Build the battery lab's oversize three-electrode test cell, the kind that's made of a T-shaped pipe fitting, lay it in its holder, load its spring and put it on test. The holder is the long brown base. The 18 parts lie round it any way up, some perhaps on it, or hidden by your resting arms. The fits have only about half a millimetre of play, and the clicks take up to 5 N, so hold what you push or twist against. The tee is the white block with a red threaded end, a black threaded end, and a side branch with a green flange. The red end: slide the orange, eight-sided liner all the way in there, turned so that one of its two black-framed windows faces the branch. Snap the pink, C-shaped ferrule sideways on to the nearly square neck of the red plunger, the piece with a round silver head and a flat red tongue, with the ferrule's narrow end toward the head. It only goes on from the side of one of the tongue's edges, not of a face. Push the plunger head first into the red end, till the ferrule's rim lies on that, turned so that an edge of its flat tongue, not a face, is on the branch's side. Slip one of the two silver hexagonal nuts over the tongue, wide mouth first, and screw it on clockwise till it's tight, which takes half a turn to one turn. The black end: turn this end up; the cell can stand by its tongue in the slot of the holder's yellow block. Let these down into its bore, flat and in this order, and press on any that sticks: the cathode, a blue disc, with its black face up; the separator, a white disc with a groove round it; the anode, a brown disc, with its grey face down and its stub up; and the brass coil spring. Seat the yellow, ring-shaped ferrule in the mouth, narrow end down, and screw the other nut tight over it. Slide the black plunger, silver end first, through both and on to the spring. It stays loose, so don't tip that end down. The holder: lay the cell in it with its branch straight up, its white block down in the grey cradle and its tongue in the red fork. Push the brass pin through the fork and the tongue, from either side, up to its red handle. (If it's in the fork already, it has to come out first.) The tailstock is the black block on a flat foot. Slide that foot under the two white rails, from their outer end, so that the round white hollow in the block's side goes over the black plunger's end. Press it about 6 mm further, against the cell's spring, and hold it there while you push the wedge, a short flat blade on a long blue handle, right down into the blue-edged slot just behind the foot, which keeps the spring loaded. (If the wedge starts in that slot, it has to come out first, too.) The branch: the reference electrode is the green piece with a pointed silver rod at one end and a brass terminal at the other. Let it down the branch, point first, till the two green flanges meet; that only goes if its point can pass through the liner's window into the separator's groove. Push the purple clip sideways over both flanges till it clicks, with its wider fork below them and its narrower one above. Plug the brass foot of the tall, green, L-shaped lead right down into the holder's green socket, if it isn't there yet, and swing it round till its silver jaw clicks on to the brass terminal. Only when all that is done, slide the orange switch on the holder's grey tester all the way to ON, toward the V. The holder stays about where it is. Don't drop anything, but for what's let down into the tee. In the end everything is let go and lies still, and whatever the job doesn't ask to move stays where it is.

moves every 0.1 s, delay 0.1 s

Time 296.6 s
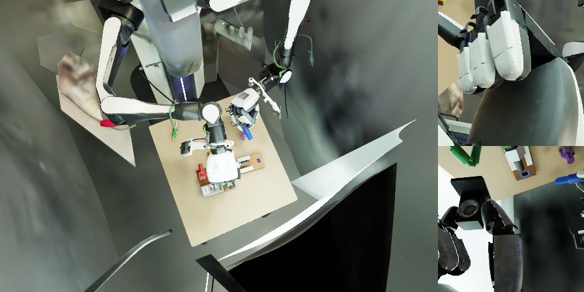C574 R510812316566576501497502600024 L526838365471592475419463454017

R535497525500489500490 L517499497503489503490
R535497525500489499490 L517499497504489503490
R535496524499490499490 L517499496504489503490
R534496524499490500490 L517499496503489503490
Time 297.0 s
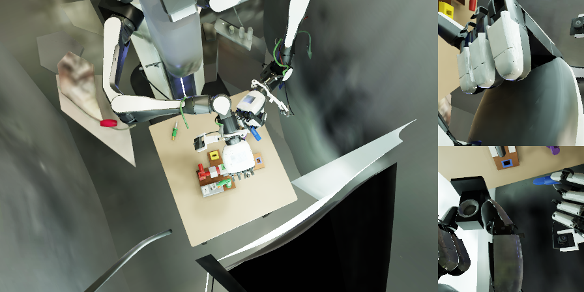C574 R522812325565576510483501599024 L532839363471592476429462440017

R534502524499488500490 L517500496503489504490
R534508524499487499490 L517501496503488504490
R530510522499487499490 L517501496503489503490
R522520516500492499490 L516501496504489503490
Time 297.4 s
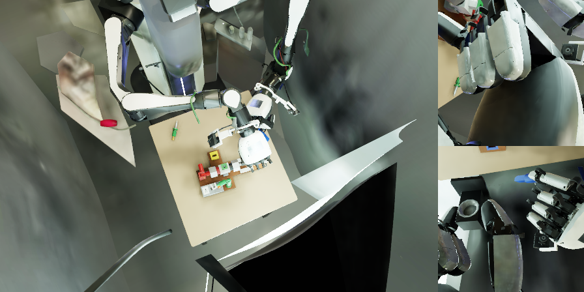C574 R534814334563575519468502595024 L539839361469592475443461428017

R516528510499496499490 L518501495504488503490
R510529507 L516500495502489503490
R505533505 L515501495502490503490
R503535503 L516502495503489503490
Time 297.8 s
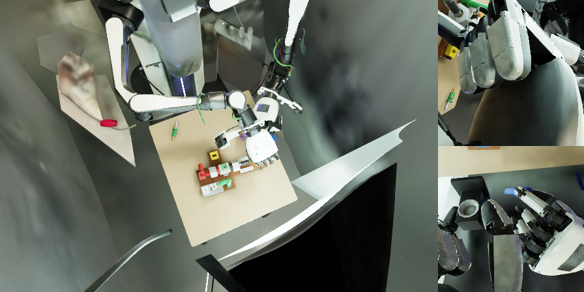C574 R539825338562575522463503593024 L546841360469592476457464417017

R502535500 L516502494503489503490
R501536500500501501490 L516502494503489504490
R501537500 L517503494503489504490
R501534500 L516503494502490503490
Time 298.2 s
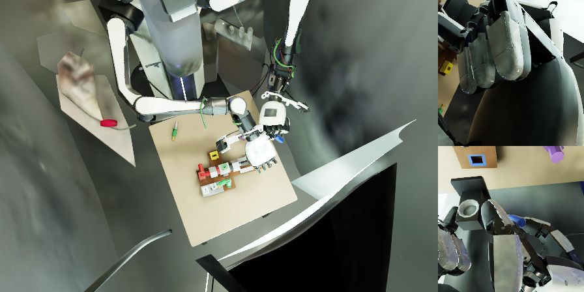C574 R540837338562575522464502593024 L551842359468592475471466411017

R501520501 L509501496501494501490
R501515500 L510503495502493502490
R503513499 L513504494503490504490
R502515499 L514505494503490504490
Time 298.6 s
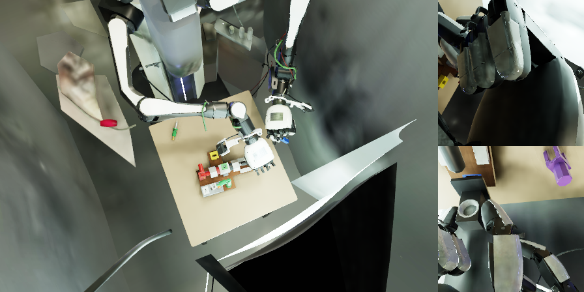C574 R540849338562575522464502593024 L558843357468591475485469406017

R501510500 L508502496501494502490
R501502500 L506502496501495501490
R503497500 L507503496501495502490
R503495499 L506503496501495502490
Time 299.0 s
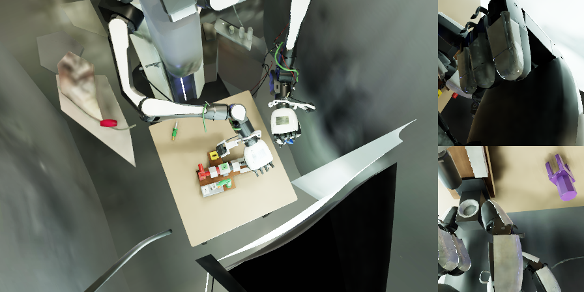C574 R539853338561576522464501593024 L561845356468591475494471404016

R503495499 L507503497501496501490
R502496499 L505503497501496502490
R502496499 L506503497501496502490
R502497500 L506502496500496501490
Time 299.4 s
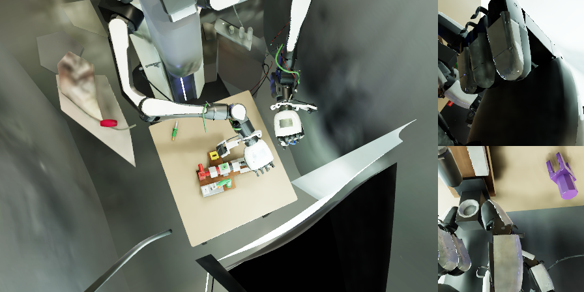C574 R540853338561576522464502593024 L564846355467591475502474404016

L504501497
L501500498
hold
hold
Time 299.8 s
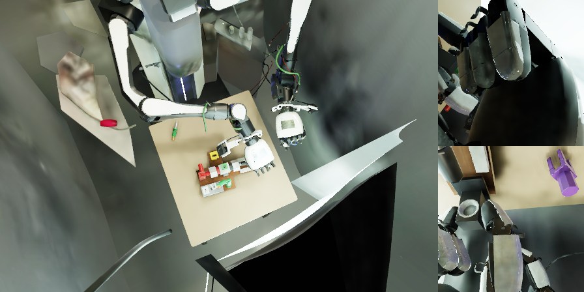C574 R540852338562575522464502593024 L566847355467591474505474403016

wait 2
R498503499499499501490
R497506498499497501490
R496506499
R495504499
R493503497
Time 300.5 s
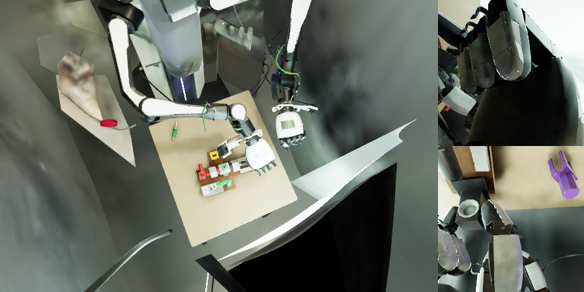C574 R541853338561576524461503592024 L566847355467591474505474404016

R493502497
R494502500
R494502502
R496502501500503501490
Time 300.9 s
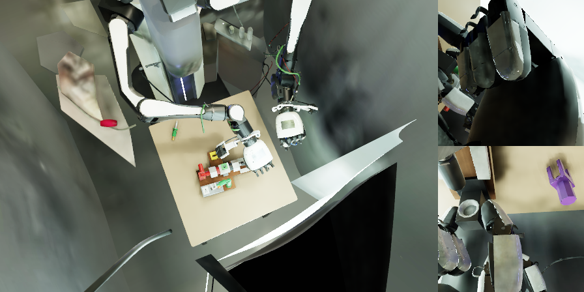C574 R539853338561576523461503592024 L566847355467591474505474404016

R497502499500505500490
R498502499500507500490
R499502499500507501490
R499503499501506501490
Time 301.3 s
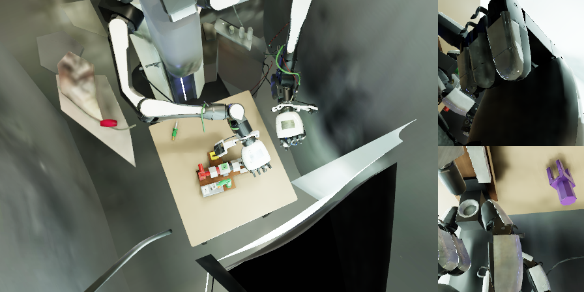C574 R538853337562576518468504595024 L566847355467591474505474404016

R498503499501505500490
R497502498
R496503499
R496503499
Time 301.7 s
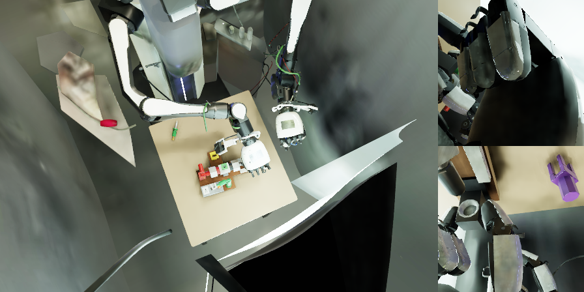C574 R537853337563576516472503596024 L566847355467591474505474404016

R497503500
R498502500
R498502500
R498502500
R498502500
R498501500
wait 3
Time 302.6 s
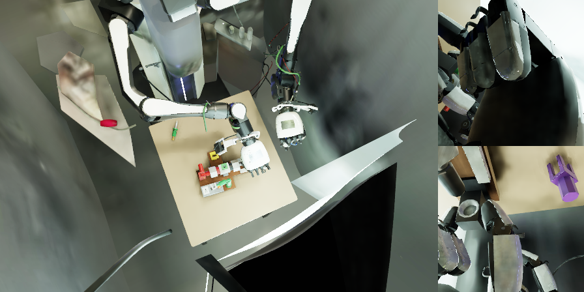C574 R537853337564576516473503596024 L566847355467591474505474404016

R498501499
R496501499
R494501498
R493502498
R492502497
R491502497
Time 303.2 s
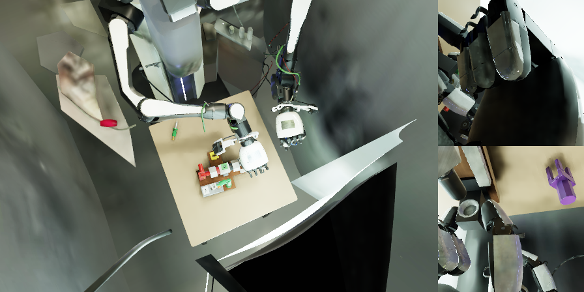C574 R536853336564575516473503596024 L566847355467591474505474404016

R493501498
R493502497
R492502498
R493502498
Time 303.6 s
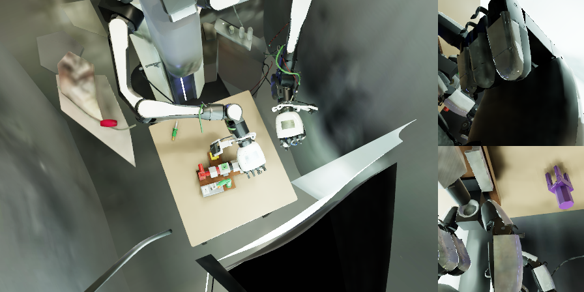C574 R534853336564575516473503596024 L566847355467591474505474404016

R492502498
R492502498
R493502498
R495502498
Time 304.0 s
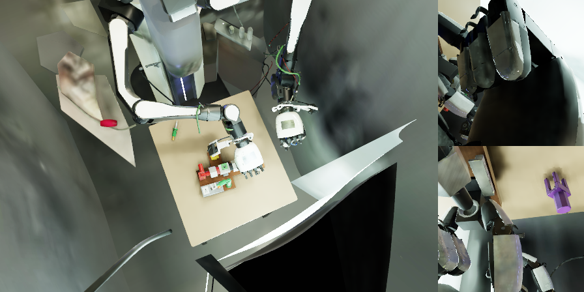C574 R532853335564575516473503596024 L566847355467591474505474404016

R497502499
R498502499
R498502499
R498502499
R498502500
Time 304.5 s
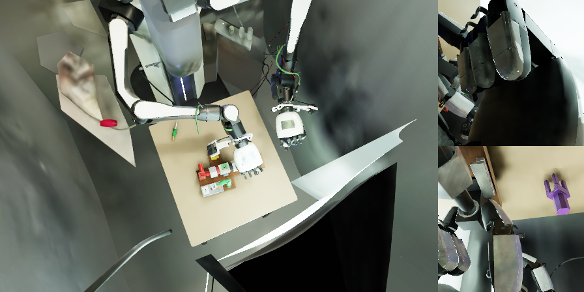C574 R531853335564575516473503596024 L566847355467591474505474404016

hold
R497501500
R494502499
R492502498
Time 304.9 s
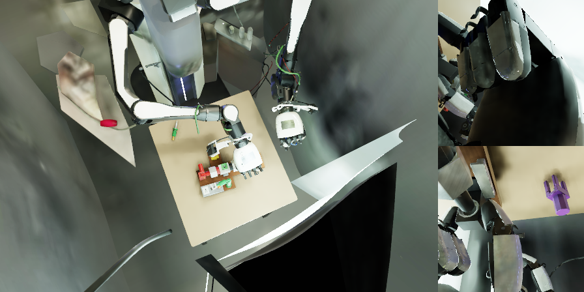C574 R531853335564575516472503596024 L566847355467591474505474404016

R492502498
R490502497
R488502496
R489502495
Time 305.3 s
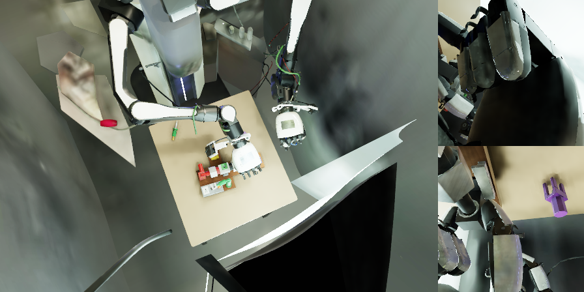C574 R530853335565574517471503596024 L566847355467591474505474404016

R491502495
R494502497
R495502498
R495502498
R496502498
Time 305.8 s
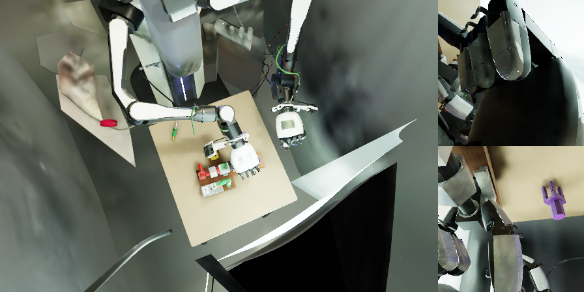C574 R528853335564575517471504596024 L566847355467591474505474404016

R496501498
R497501499
R497501499
R498501499
